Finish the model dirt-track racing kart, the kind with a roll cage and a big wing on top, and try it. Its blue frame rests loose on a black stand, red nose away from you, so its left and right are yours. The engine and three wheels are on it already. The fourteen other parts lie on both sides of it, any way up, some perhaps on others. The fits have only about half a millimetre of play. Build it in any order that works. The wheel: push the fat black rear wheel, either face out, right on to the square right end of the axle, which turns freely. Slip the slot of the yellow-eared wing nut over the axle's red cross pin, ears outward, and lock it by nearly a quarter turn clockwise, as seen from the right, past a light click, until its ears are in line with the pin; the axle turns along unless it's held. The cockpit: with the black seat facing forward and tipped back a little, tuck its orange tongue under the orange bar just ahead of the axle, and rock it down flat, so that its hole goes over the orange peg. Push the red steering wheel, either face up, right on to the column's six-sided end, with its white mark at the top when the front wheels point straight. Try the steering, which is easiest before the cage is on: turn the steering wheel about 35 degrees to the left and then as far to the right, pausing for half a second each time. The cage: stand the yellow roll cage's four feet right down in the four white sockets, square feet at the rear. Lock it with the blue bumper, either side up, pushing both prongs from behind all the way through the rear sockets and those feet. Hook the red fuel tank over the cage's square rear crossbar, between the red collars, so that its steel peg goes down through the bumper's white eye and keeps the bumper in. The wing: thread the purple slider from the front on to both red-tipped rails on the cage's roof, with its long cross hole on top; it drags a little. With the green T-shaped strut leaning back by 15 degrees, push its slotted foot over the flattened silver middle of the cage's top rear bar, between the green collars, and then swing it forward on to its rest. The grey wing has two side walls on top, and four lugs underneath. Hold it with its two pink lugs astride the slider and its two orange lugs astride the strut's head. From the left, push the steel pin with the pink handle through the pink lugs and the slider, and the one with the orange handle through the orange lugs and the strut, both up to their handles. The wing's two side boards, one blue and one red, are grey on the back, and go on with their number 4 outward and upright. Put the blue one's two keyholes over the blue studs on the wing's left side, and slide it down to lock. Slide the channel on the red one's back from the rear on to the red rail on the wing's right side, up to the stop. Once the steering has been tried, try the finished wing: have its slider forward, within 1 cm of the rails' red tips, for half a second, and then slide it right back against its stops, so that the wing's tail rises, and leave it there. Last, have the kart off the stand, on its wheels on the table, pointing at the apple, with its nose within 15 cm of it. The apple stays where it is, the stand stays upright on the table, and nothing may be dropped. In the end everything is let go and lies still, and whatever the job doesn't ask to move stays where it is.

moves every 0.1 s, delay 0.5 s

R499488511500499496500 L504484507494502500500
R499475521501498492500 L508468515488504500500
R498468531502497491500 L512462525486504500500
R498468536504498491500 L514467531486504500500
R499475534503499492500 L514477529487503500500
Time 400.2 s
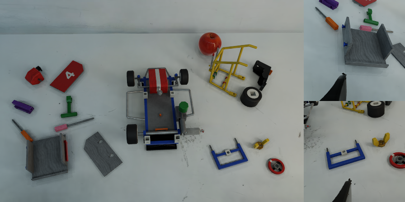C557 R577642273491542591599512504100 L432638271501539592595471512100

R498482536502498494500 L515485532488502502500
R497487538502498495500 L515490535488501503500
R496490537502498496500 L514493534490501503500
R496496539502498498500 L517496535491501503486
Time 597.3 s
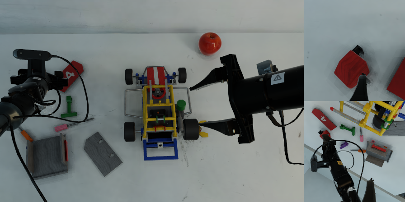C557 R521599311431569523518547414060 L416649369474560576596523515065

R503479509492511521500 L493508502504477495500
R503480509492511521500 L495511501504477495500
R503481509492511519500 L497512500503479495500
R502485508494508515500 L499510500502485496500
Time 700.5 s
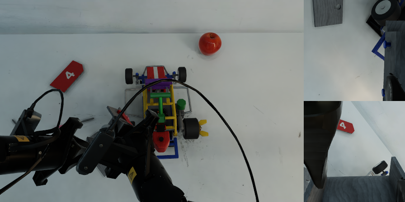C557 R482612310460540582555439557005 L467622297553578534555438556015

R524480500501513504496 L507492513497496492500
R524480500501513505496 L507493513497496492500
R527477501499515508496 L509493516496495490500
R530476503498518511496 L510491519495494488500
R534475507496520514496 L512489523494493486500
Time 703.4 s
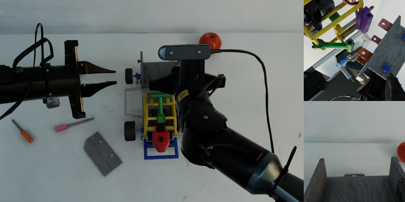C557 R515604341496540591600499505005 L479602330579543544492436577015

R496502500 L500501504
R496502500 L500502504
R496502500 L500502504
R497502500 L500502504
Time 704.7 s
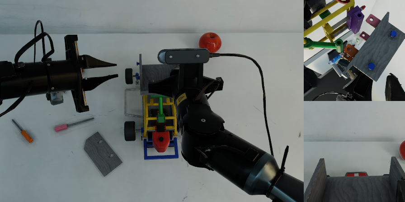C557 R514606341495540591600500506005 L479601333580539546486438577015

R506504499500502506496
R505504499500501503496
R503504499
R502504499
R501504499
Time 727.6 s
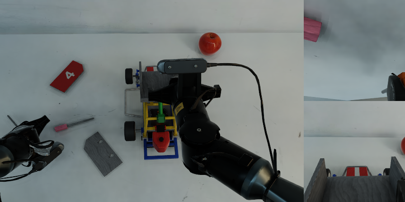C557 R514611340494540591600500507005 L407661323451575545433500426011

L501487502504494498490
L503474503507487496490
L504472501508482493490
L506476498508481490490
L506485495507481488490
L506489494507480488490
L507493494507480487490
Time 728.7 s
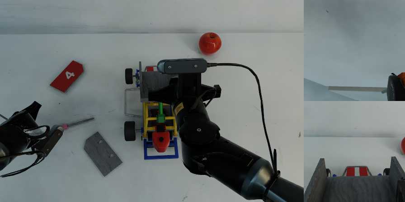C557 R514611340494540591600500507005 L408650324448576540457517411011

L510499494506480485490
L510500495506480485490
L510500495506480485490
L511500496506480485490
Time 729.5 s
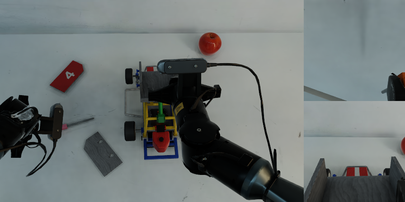C557 R514611340494540591600500507005 L414648320457585530503534406011

L511501497504479485490
L512500498504479485490
L512499499504479485490
L513499499504478485490
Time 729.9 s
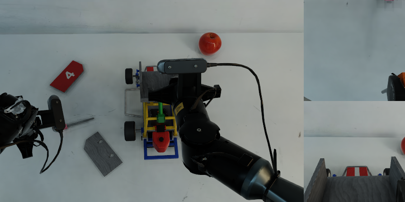C557 R514611340494540591600500507005 L418648319464590526529537412011

L513499499504478485490
L513499500503478485490
L513499501503478485490
L513498501502479486490
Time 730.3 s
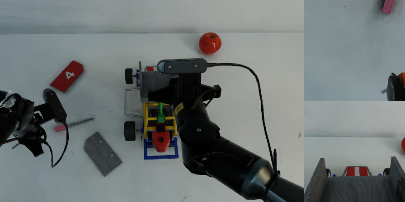C557 R514611340494540591600500507005 L422648318473594522553534422011

L512499501502481488490
L509499502501484490490
L508499502501485490490
L508499502501486490490
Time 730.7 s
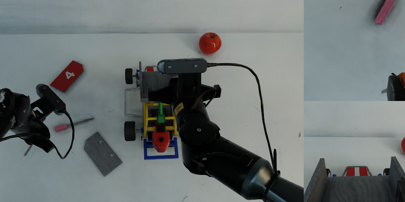C557 R514611340494540591600500507005 L427648317483597520574526438011

L508499502501486490490
L506500502501489493490
L503500503501493496490
L501500503501496498490
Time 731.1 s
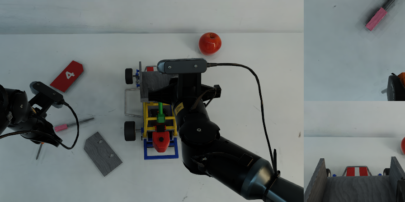C557 R514611340494540591600500507005 L430647317492598519587516454011

L499500503501497499490
L499500502
L499500502
L499500502
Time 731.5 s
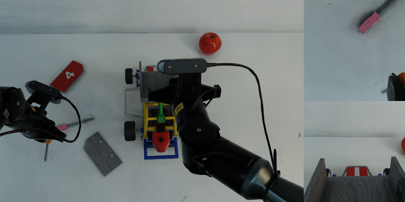C557 R514611340494540591600500507005 L433647317498598518593509464011

L499500502
hold
hold
L505499502500493495490
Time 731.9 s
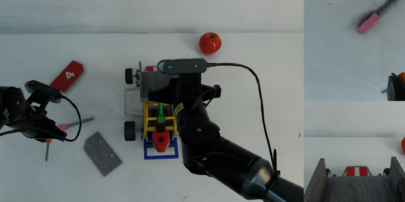C557 R514611340494540591600500507005 L433646317498598518594508466011

L510498503500487490490
L514497503500482487490
L516497501499481486490
L516497501498481485490
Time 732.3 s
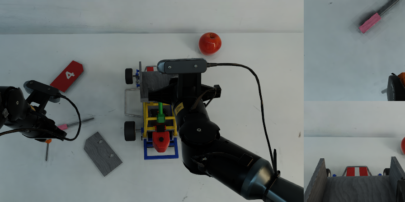C557 R514611340494540591600500507005 L433646317498598519594508467011

L516496501497481485490
L516495502497481485490
L516495502496481485490
L516495502495481485490
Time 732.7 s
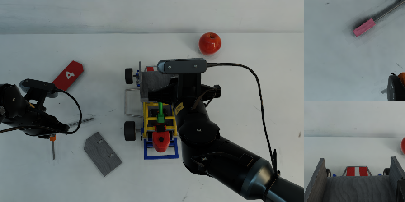C557 R514611340494540591600500507005 L436645319505598520598498481011

L516495502495481485490
L516495502495481485490
L516494502495482484490
L516493503494482484490
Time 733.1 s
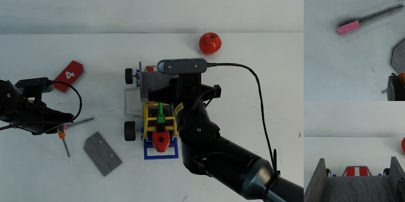C557 R514611340494540591600500507005 L441643320517596522598482504011

L516493504494482484490
L516492504493482484490
L515492504493483484490
L515491503493483484490
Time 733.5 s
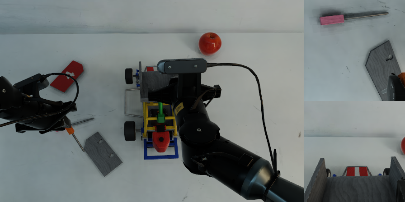C557 R514611340494540591600500507005 L446640322529593524589465529011

L515491504493483484490
L515490504492483483490
L515489504492484483490
L515489504492484483490
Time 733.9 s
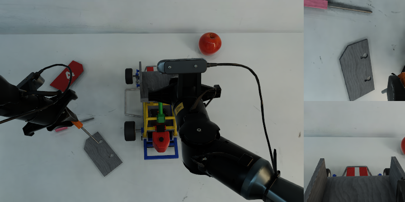C557 R514611340494540591600500507005 L450637324538588527576453546011

L516489505492484483490
L516488505491485483490
L516487504491485483490
L517487504491486482490
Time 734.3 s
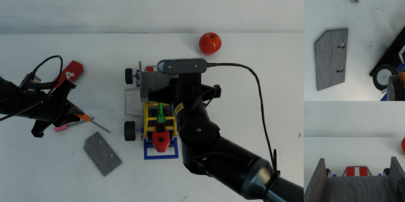C557 R514611340494540591600500507005 L455633326549582531552444565011

L518487504491486482490
L521486502491486482490
L524486501490487482490
L521491499493491487490
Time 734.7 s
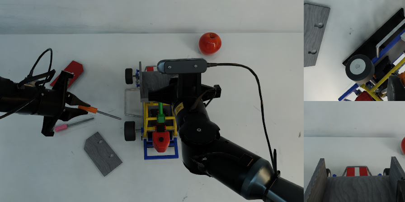C557 R514611340494540591600500507005 L460628328558574534528443577011

L518495498496496493490
L515499497498499497490
L513500497
L512500498499500498490
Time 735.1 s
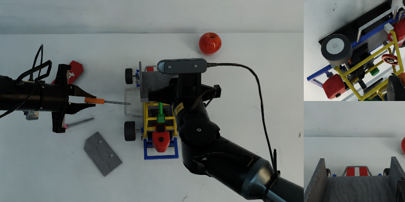C557 R514611340494540591600500507005 L464624329565566537506447585011

L509500498
L506500498
L504501498
L504501497
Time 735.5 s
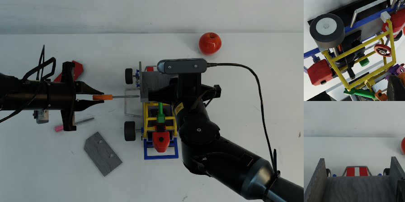C557 R514611340494540591600500507005 L469622330568563539496451587011

L504502497
L504502498
L503501498
L502501498
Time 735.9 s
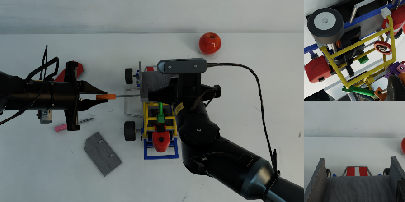C557 R514611340494540591600500507005 L471622330568562539494452587011

hold
hold
hold
hold
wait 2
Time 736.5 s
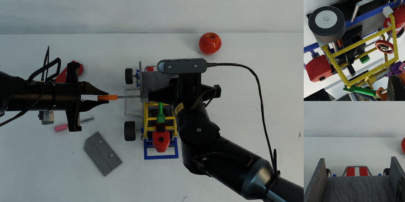C557 R514611340494540591600500507005 L472622329569562538494452588011

hold
L501499501
R501499500500500501496 L503498502501501500490
L504498502
L504498502
L503498503
L502498503
L500498503
L500498503
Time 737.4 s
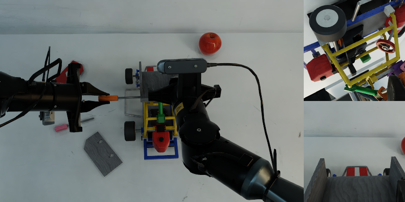C557 R514611340494540591600500507005 L472622329569562538495452588011

L500498503
L500499502
hold
hold
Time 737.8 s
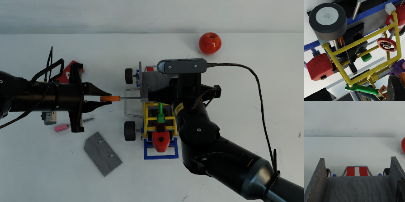C557 R514611340494540591600500507005 L473622329569562538495452587011

hold
L499502501
R500498500 L499502501
hold
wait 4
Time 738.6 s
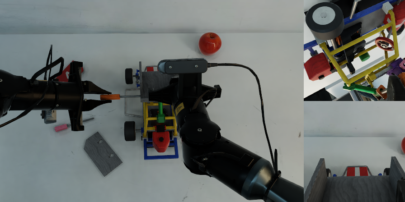C557 R514611340494540591600500507005 L473622330569561538495451587011

hold
L501500500
L503501499
L504501499
L504501500
L505501499
L506501499
L505501499
L503501499
L502501499
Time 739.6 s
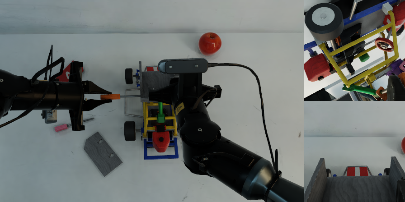C557 R514611340494540591600501507005 L473622330569561538495451587011

L502501499
hold
hold
hold
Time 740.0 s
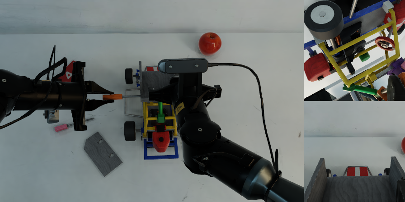C557 R514611340494540591600501507005 L475622330569561538495451587011

hold
L501500499499500500490
L502500499
L505500499
L507500500
L507499500
L508499500
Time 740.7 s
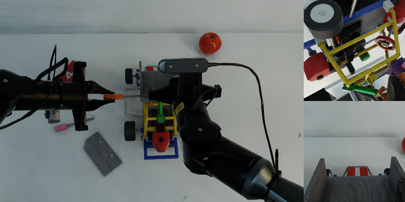C557 R514611340494540591600501507005 L475622330569561538495451587011

L508499500
L507499501
L507499501
L508499501
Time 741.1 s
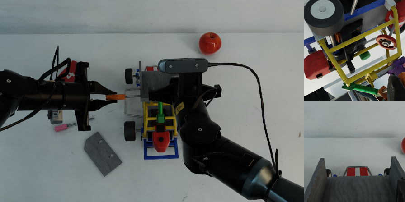C557 R514611340494540591600501507005 L477622330569561538494452588011

L507499500
L508499500
L508499500
L507499501
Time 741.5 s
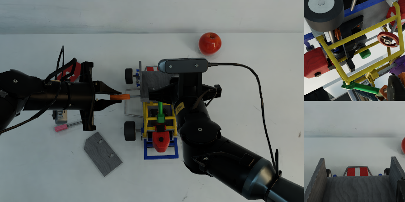C557 R514611340494540591600501507005 L480622330569561538494452588011

L508499501
L508499501
L507499500
L507499500
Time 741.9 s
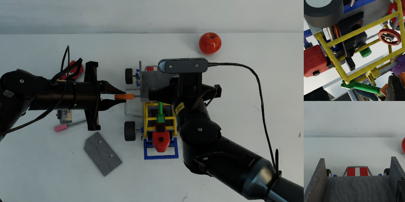C557 R514611340494540591600501507005 L482622330569561538494452588011

L508499501
L508499500
L506499500
L505499501
